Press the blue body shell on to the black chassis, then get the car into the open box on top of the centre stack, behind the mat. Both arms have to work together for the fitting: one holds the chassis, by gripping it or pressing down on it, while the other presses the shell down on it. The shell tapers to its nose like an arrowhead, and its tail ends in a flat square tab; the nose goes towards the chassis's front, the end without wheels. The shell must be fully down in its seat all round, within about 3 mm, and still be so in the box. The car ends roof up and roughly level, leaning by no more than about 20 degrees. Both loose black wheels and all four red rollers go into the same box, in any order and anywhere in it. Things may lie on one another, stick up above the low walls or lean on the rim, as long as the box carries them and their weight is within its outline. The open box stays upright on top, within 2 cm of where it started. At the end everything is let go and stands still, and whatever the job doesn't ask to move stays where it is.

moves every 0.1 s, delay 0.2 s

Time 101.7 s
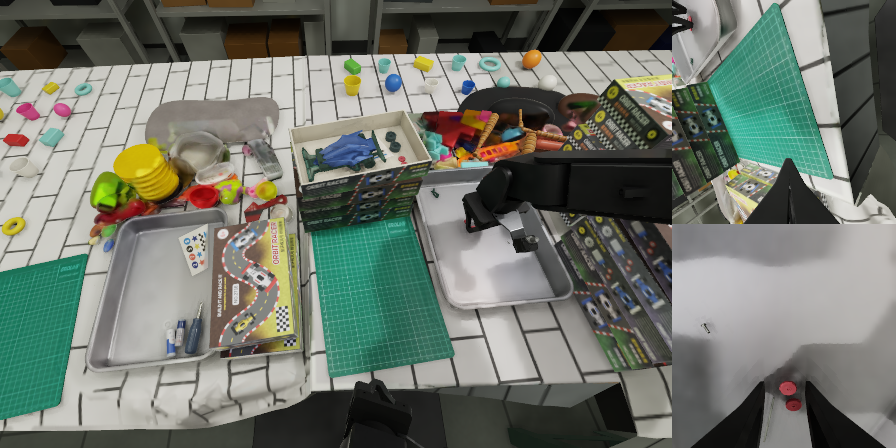C560 R574641329500600500404500472031e616541290 L514623256518575564479567429000e434605205

hold
R500502500
R500502500500500500475
R500501500500500500475
R500500500500500500487
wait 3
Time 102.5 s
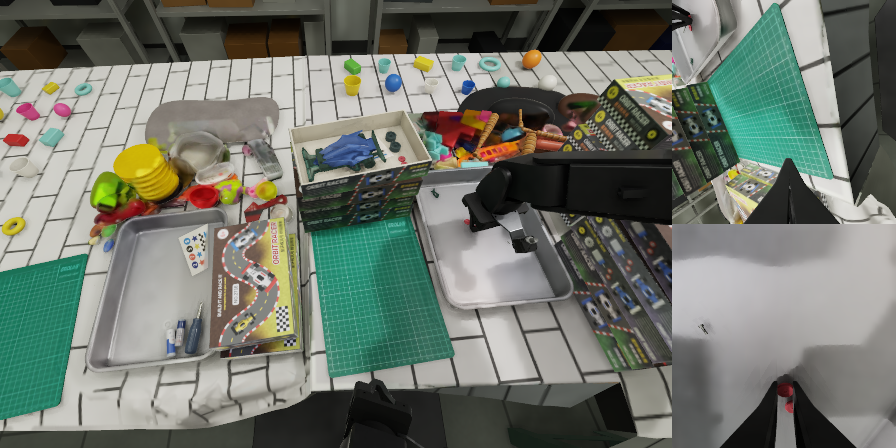C560 R574641329499600501404500472011e616541290 L514623256518574564479567429000e434605204

R500485500500501500490
R499469500
R485450505501510501490
R477437514502520501490
R464436516503521503490
R460439514503521503490
R456440513503521503490
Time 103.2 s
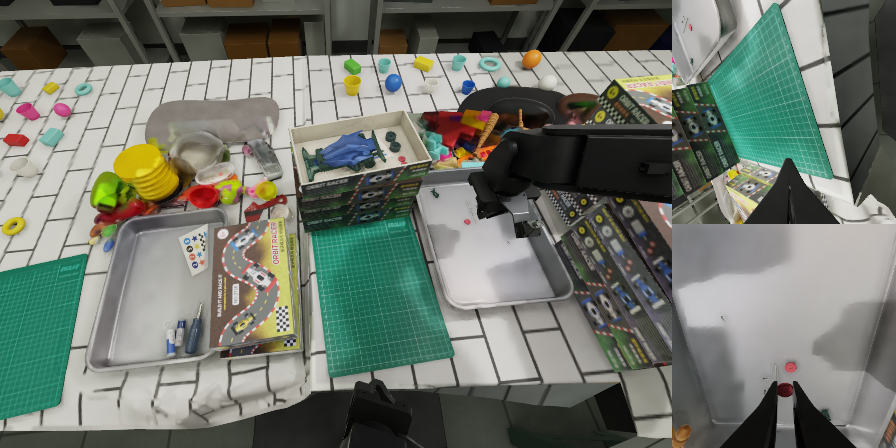C560 R572626330503600498400503496011e617536291 L514623256518575564479567429000e434605204

R457439514503522503490
R460441516504522502490
R461443516504522502490
R463456514503522503490
R475459523505528498490e474449519
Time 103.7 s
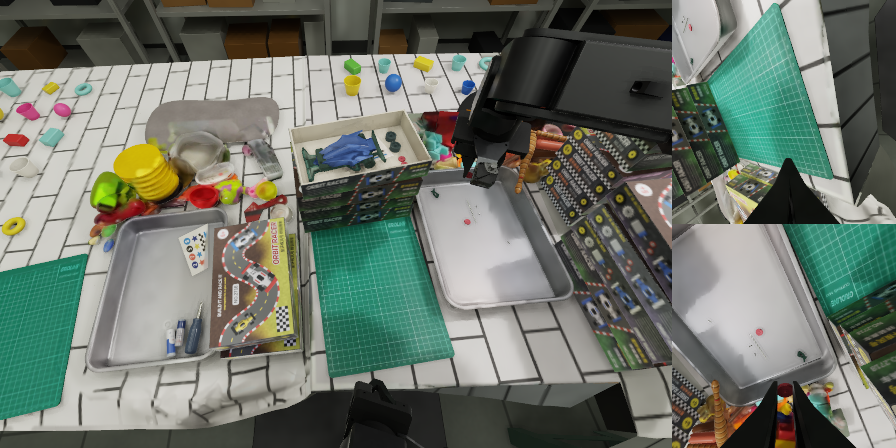C560 R551600332498600496409500541011e607529299 L514623256518575564479567429000e434605204

R478470525503534498490e470444517
R477481524502537497490e464443517
R480485526502538494490e460448516
R487489527503534492490e466461511
R488497518501528495490
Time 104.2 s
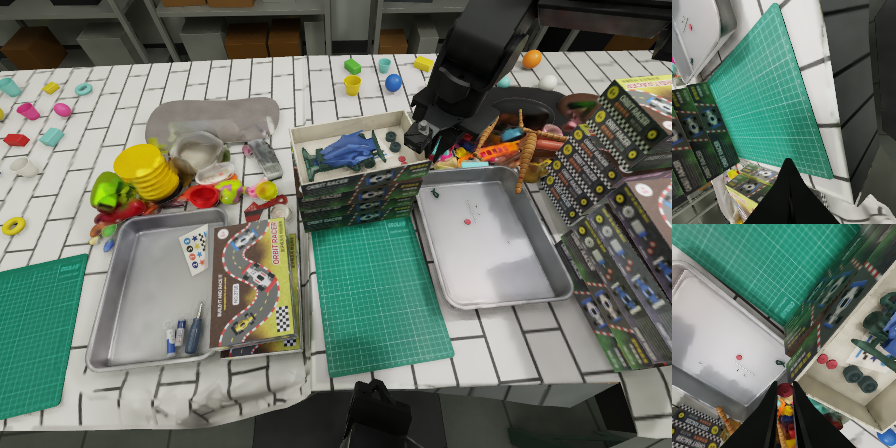C560 R536590338496600499438499578011e596513306 L514623256518575564479567429000e434605204

R485500511501526498490
R487513509501520498490
R488521508501514499490
R495533504500507499490
R500543496e496534504
